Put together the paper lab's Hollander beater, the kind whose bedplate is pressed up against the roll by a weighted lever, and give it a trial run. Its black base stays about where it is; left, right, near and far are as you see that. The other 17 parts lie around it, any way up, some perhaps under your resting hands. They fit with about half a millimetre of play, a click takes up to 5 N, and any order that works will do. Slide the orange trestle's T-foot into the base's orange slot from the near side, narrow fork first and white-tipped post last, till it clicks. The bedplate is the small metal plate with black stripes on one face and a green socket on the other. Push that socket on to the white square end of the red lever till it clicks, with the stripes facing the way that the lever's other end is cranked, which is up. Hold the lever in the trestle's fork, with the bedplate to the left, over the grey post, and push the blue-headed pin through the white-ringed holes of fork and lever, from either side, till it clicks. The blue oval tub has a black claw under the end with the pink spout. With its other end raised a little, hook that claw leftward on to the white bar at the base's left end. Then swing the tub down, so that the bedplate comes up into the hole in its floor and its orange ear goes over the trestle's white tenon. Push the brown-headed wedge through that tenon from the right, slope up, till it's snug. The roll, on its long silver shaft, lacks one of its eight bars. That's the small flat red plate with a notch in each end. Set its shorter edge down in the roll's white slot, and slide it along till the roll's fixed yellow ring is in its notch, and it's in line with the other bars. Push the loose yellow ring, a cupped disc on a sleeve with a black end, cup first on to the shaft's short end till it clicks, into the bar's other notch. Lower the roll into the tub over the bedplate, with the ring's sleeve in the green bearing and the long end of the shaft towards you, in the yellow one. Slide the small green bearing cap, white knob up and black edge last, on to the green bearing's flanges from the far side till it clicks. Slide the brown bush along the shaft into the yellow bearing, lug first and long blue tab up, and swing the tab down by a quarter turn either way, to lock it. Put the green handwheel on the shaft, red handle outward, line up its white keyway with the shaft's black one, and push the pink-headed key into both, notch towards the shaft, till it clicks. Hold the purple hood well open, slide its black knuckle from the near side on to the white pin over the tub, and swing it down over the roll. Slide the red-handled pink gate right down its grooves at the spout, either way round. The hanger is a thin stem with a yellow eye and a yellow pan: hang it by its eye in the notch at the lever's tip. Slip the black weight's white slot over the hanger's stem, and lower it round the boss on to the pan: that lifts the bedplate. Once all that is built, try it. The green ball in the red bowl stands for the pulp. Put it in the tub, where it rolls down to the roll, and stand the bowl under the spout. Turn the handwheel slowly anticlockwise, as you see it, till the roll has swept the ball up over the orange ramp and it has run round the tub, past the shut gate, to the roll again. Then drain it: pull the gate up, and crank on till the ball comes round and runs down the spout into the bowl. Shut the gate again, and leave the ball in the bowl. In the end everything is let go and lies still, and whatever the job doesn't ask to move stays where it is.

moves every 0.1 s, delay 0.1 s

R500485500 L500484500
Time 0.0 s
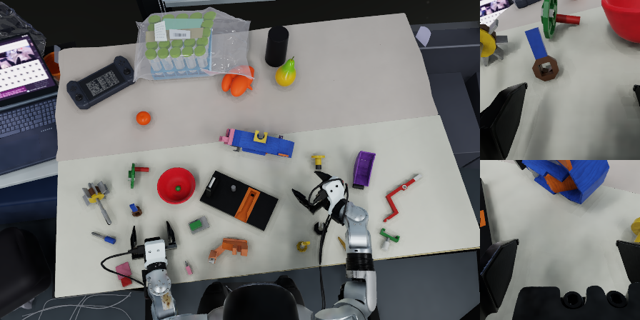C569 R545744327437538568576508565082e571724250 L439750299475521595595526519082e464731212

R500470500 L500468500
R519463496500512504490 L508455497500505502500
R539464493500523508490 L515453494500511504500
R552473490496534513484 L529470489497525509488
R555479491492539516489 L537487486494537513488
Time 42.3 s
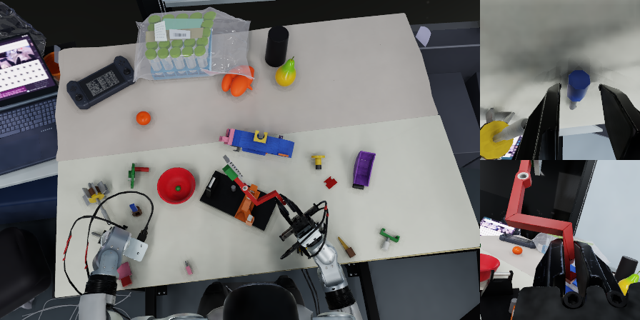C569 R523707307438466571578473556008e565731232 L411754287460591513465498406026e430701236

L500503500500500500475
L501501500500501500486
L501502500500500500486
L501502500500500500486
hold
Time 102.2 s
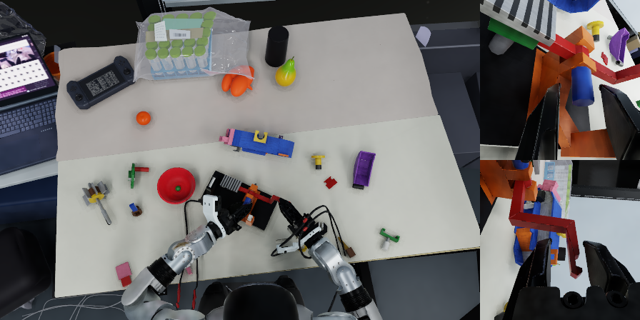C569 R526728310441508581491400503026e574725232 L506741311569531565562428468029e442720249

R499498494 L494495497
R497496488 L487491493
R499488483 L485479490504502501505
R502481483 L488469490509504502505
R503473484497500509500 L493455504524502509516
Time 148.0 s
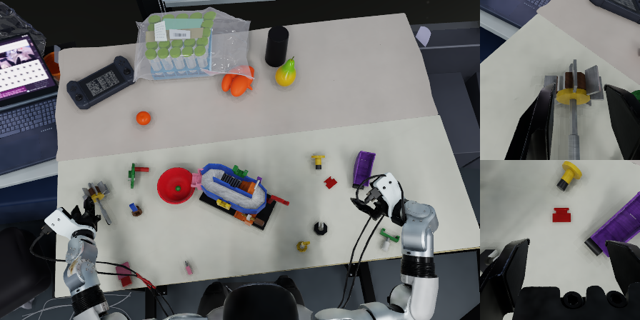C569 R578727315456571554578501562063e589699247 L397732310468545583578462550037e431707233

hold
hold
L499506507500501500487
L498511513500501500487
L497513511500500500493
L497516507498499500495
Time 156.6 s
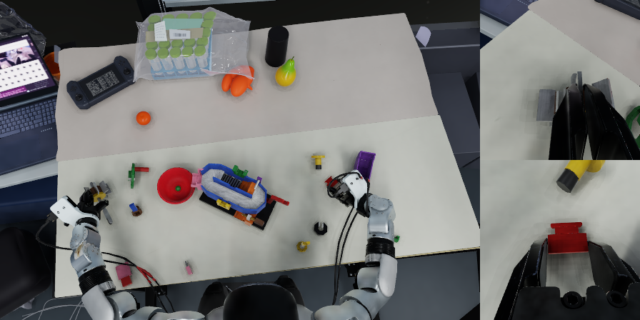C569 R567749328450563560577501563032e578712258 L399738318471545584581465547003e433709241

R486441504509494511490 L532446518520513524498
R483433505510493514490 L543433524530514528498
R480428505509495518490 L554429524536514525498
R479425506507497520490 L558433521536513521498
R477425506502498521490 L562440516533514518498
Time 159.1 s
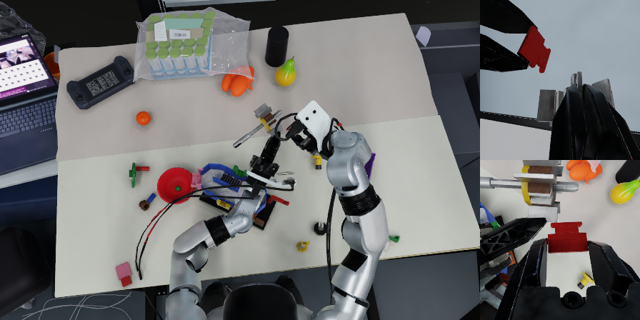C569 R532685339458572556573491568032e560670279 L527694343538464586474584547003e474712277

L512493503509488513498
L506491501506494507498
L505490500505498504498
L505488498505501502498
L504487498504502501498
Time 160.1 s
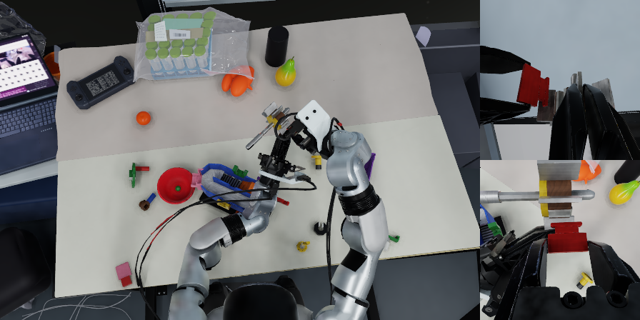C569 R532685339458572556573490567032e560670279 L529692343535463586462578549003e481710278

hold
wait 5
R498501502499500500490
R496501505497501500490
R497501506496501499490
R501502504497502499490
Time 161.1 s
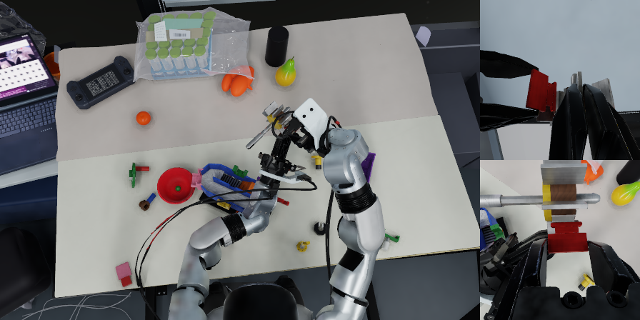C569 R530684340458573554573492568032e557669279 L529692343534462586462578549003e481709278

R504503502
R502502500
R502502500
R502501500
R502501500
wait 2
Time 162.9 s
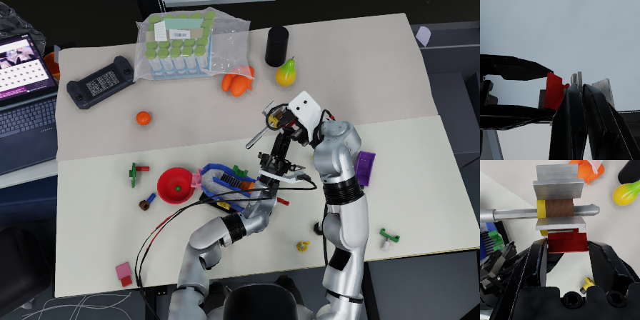C569 R529686343459574553574493567032e550667280 L529692343534463586462578549003e481709278

hold
R498500499
R496500498501499500490
R494500497
R493501496
R494501496
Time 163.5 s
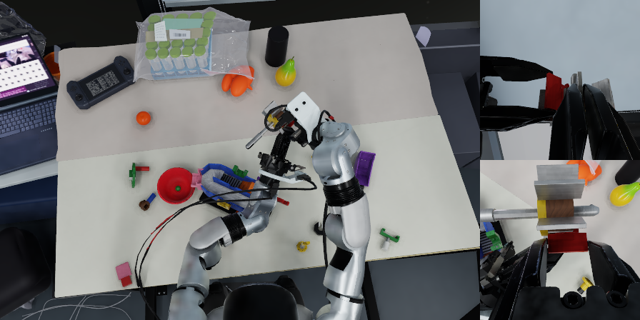C569 R528685342460574555574490566032e551667280 L529692343534462586462578549003e481709278

R495501497
R496501498
R497501499
R497501499
R497501499
R497501499
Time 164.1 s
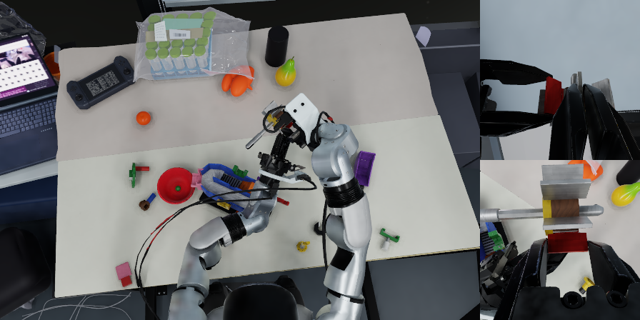C569 R528686342460574554574491567032e552668280 L529692343534462586462578549003e481709278

R498501499
hold
hold
hold
hold
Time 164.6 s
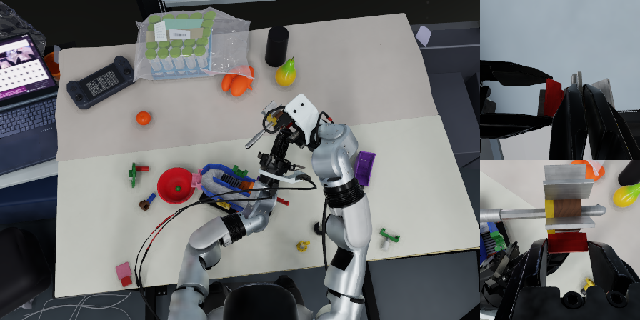C569 R527686342459573554574491567032e552668280 L529692343534462586462578549003e481709278

R499500500500500501516
R499500500500499501516
R500500500500499500513
R502501501
R503501501
R502500501
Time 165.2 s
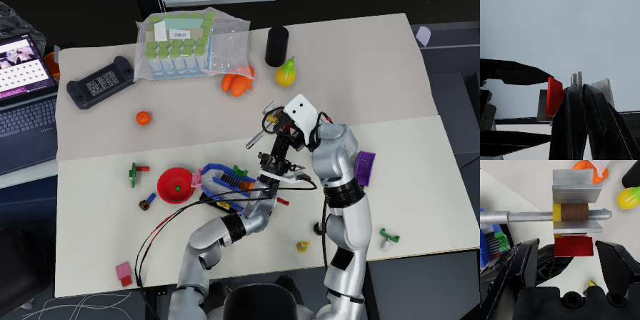C569 R526686341457573553573493568047e552668280 L529692343534463586462578549003e481709278

R502500501
R502500501
hold
hold
hold
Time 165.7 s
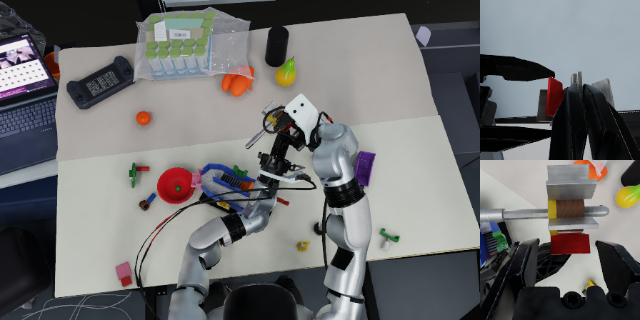C569 R527686342458573553573492568047e552668280 L529692343534462586462578549003e480710278

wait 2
L498497497495504490498
L496493494489508480498
L493493488482518471498
L489495484478525467498
L489500478476534473498
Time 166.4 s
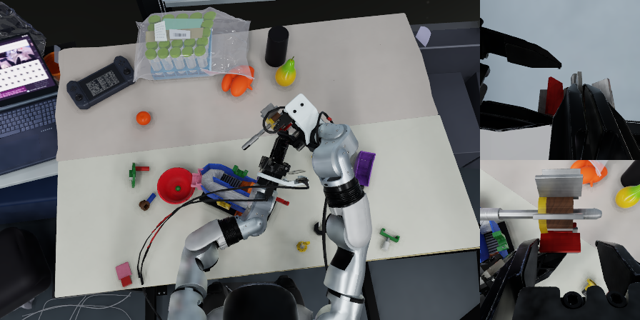C569 R526686341457574552572493569048e552667280 L528691340539468586494593537003e474712276

R504499502 L489502475476540480498
R504492497 L491511466475546489498
R505485493 L493520458473548494498
R513495489495501503500 L491528459478540500498
R520511488491502505500 L493530463485532502498
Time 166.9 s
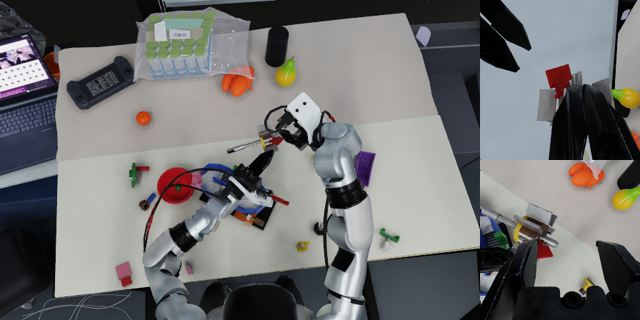C569 R529682340458573554574493567048e556670279 L521701328579491561517598493003e453713270

R526538489495500505500 L494526476491519504498
R526558489500497504500 L495520486495511505498
R521562489513498508500 L498511492497505503498
R514552492524500514500 L498505497498502500498
R515542495535511513500 L498501499
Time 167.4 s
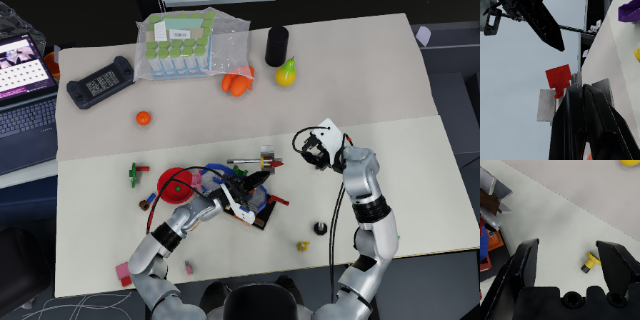C569 R545714335455571554577500564048e570692272 L519709321588500547508598484003e448711267

R519532501542521509500 L498500499
R522531502535534507500 L498500499
R530532504525544508500 L498500499
R528533502510539508500 L498499500
R527537498500531507500 L498498500
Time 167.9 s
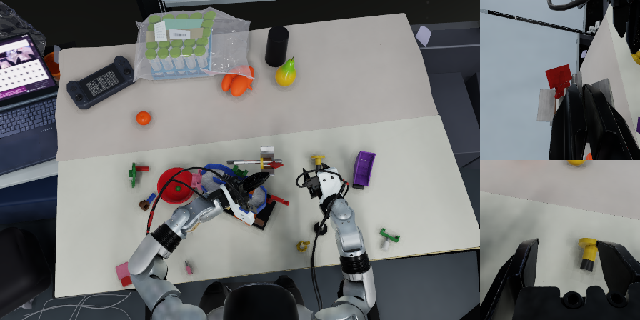C569 R552737335484539591598496520048e568725252 L519710321589500546509598483003e448711267

R521531497495519504500 L498498501
R514527495494512503500 L499498501
R509515496496506501500
R504507497498502501500
R501502497
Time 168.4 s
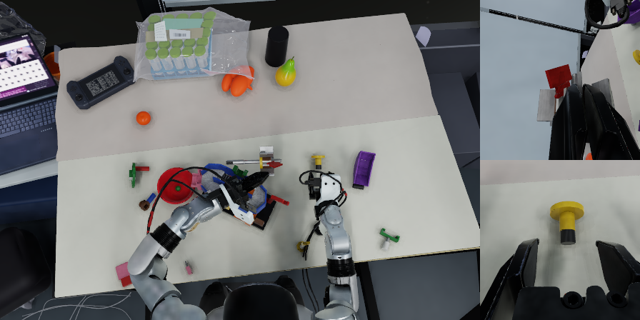C569 R558746335499544590600499501048e562730249 L519709321589499546510598483003e448711267

R500501498
R500501498
R500501498
R500501498
R499500498
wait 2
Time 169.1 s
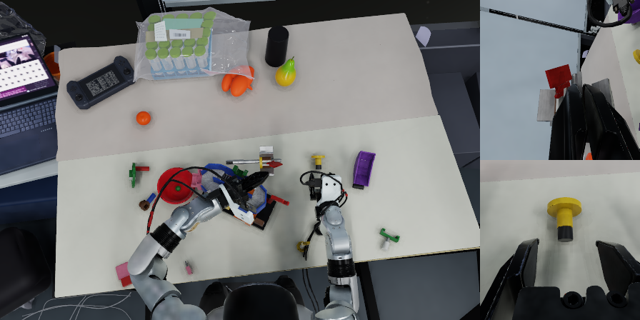C569 R558746334499544590600499501048e562730249 L519709321588499547510598483003e448711267

hold
hold
R500507506500500500488
R501512511500500500488
R500513512500500500494
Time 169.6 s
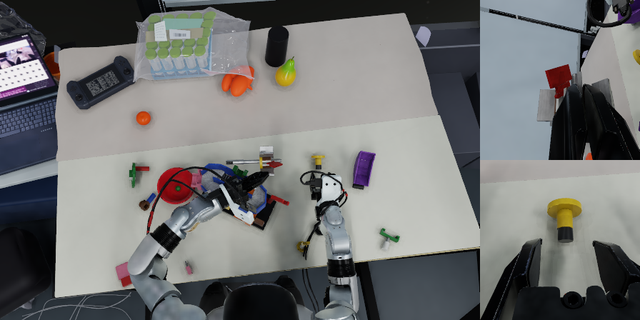C569 R558748336499545589600500501037e562730250 L519709321589499547510598483003e448711267

R499510511
R499508510
R499507510
R498506509
R497505508
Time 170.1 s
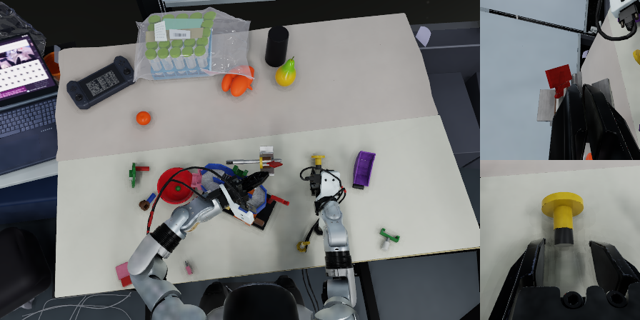C569 R559752340500545589600500500036e560729253 L519709321589499547510598483003e448711267

R497505508
R498504507
R498503506500499499490
R497501505500499499490
R497500504500499499469
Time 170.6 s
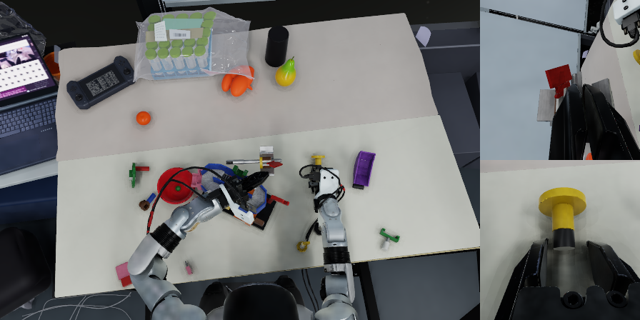C569 R559754341500545589600500500027e560728255 L519709321589499547510598483003e448711267

R497499503500499499473
R497498503501499499485
R496498503501499499485
R497498503501499500485
R498498502
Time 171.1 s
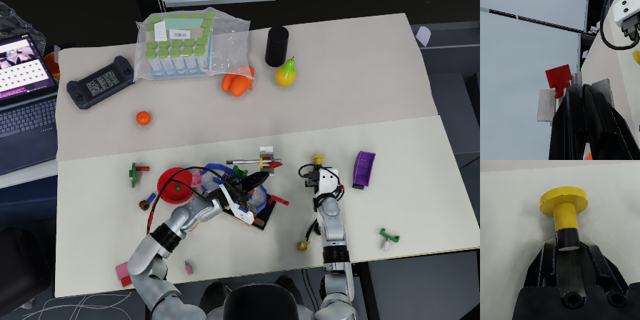C569 R558754342500545589600500500016e559728255 L519709321589499547510598483003e448711267

R499499501
hold
hold
hold
hold
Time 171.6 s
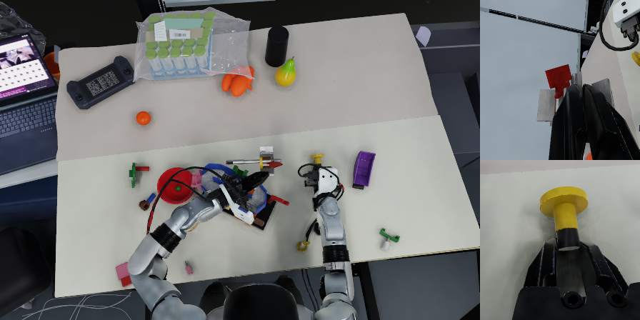C569 R558754342499544590600500501016e560728255 L519709321589499547510598483003e448711267

R500492500
R500484500
R494464496511493493490
R489448492522486487490 L500500500500501501498
R483444490529479478490
R480446491530476473490
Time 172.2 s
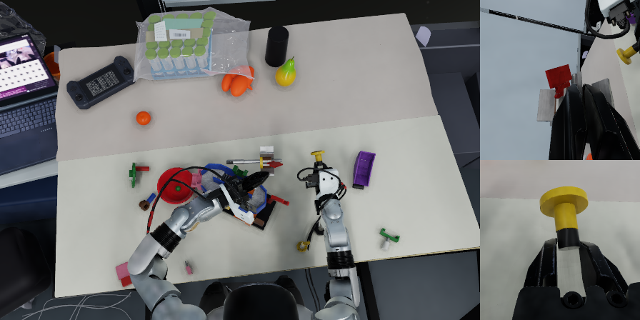C569 R555739340491527596598485514016e565727252 L519709321589499546509598483003e448711267

R481454491527476468490 L499503501
R482461491524476465490 L499502501
R483468490521477463490
R485473490519478462490
R485474490518478461490
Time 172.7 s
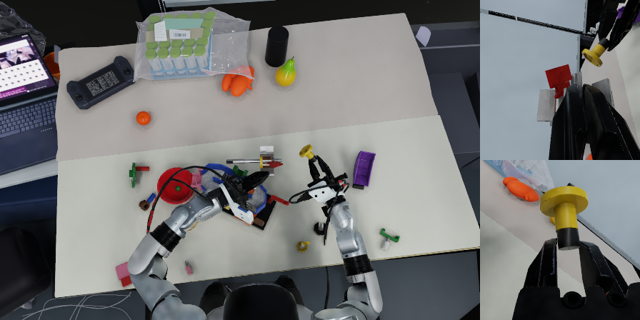C569 R547722337461503592566431531016e574721250 L519709321589500546509598483003e448711267

R486476490517478461490
R485478489516478462490
R484478489516478462490
R486484491512484473490
R488491493508490483490
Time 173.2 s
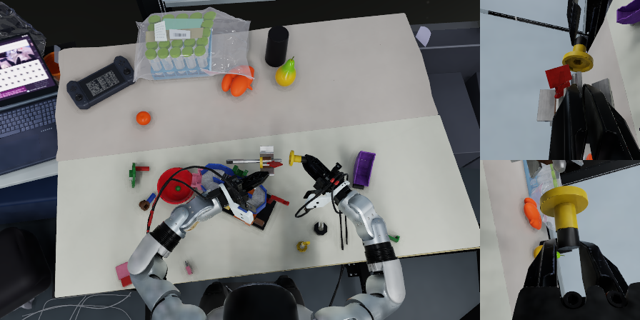C569 R539711332434511574506402520016e581711255 L519709321589500546509598483003e448711267

R493496497504496494490
R497495500502499498490
R502495502
R503495502
R504495503501502502490
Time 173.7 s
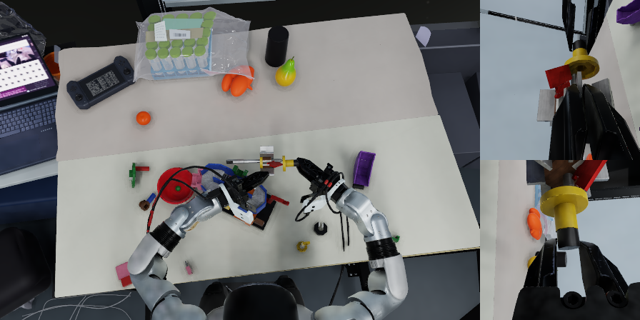C569 R536711330430514570498402518016e582709257 L519709321589500546509598483003e448711267

R505495503501502502490
R505495503501503502490
R506495503501503501490
R505494503501502501490
R504497501
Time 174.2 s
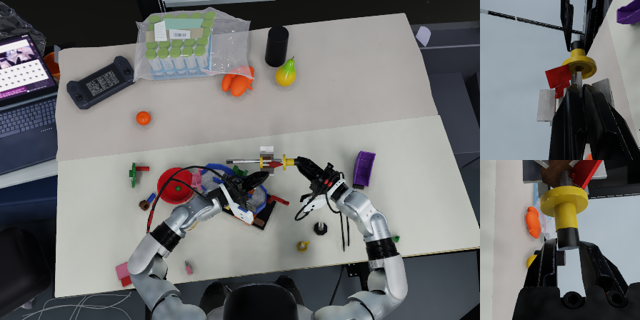C569 R536711331431513571499402517016e582709257 L519709321589500546509598483003e448711267

R503499501
R501498500
hold
hold
hold
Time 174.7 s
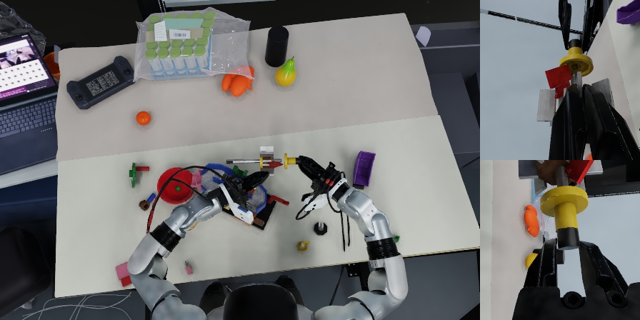C569 R537710331432513572500401517016e582709256 L519709321589500546509598483003e448711267

hold
R510499500
R520498499
R528510499495507510490
R528522499490513520490
R523529500485520531490
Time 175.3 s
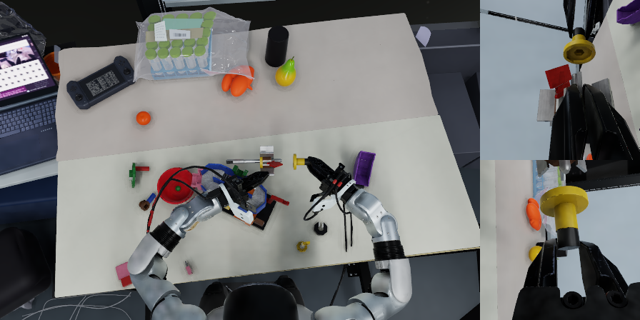C569 R546716331438511577515405526016e581712252 L519709321589500546509598483003e448711267

R518527502485524538490
R514524502485527541490
R513522502484528541490
R513523501483528540490
R512525500482527540490
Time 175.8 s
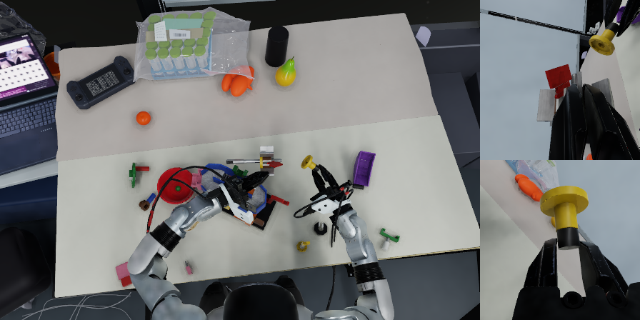C569 R551727331467505594573437528016e575723244 L519709321589500546509598483003e448711267

R512528499479527538490
R511531498477527537490
R513540497472527534490
R514548496468526531490
R509543496476516520490
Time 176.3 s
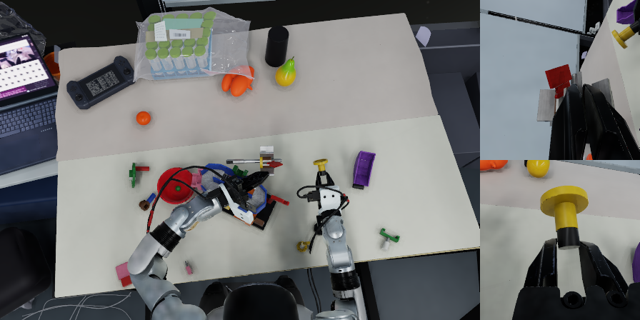C569 R559741331502533595600494500016e564730242 L519709321589500546509598483003e448711267

R504537496485508510490
R500526497493503502490
R496515500
R494505501
R493503501
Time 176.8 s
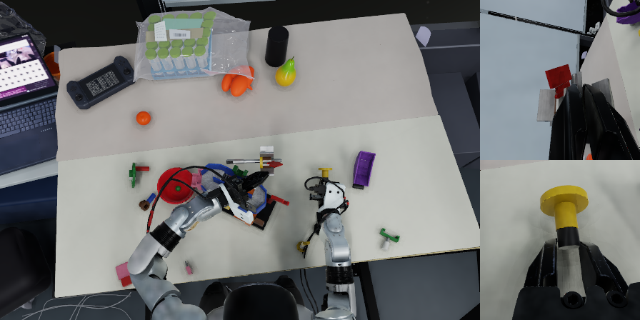C569 R561751330506546589600503491016e561731245 L519709321589500546509598483003e448711267

R492501501501498499490
R493501500
R493500500501497498490
R493501500500497498490
R494501500
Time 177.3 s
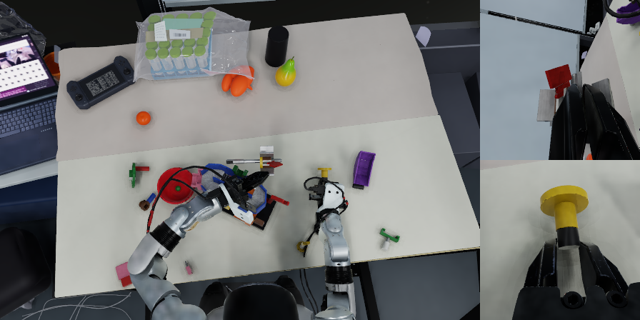C569 R560752330505545589600503492016e560732245 L519709321589500546509598483003e448711267

R497500500
hold
hold
hold
hold
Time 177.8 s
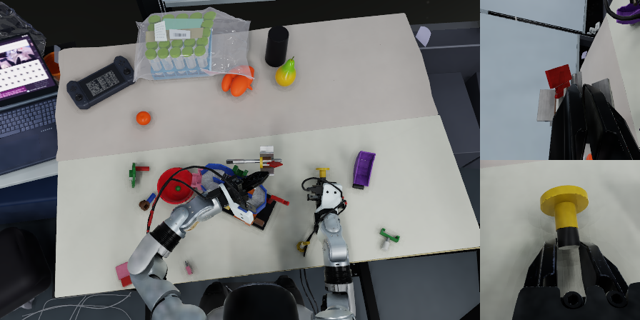C569 R560752330505545589600502494016e560732245 L519709321589500546509598483003e448711267

hold
R500503500
R500506500
R500508500
R500509499
R500506499
R500503500
hold
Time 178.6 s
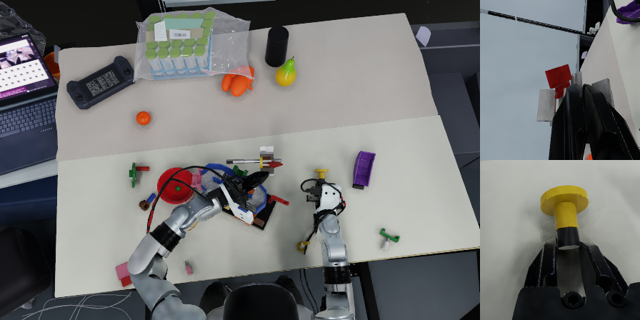C569 R559754330505545589600502494016e560732244 L519709321589500546509598483003e448711267

hold
hold
hold
hold
hold
hold
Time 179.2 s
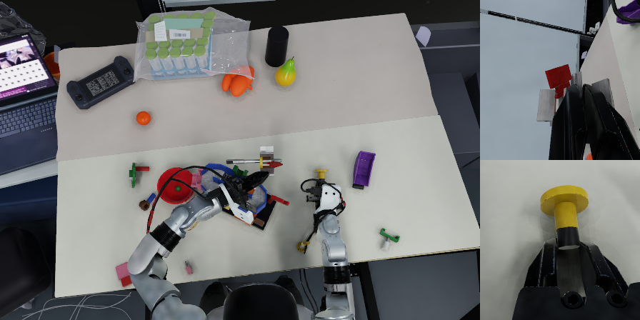C569 R560754330505545589600502493016e560732244 L519709321589500546509598483003e448711267

R500500500501500499514
R500500500501500499507
hold
R501501499
hold
hold
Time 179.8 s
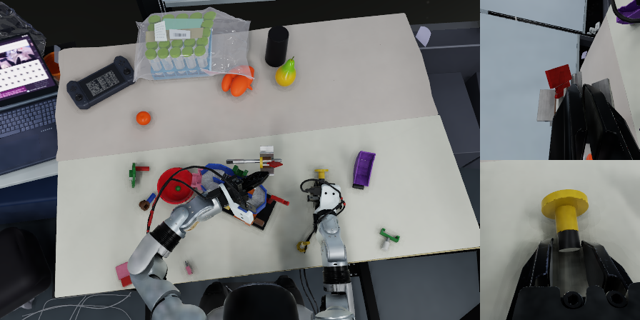C569 R559754330505544590600501493023e560732243 L519709321589500546509598483003e448711267

hold
R500496492
R499492484
R496481478503496497500
R494472477507492493500
R490462481512480485500
R484456486516469479500
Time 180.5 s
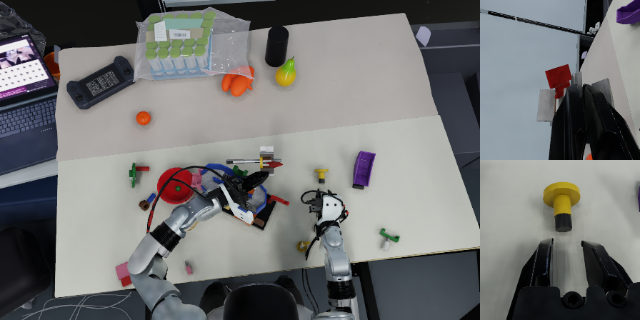C569 R559748321500540592600493503023e565730236 L519709321589500546509598483003e448711267

R483454492517462475500
R481456495515459474500
R483459497512458473500
R487461497510459473500
R487456500510459474500
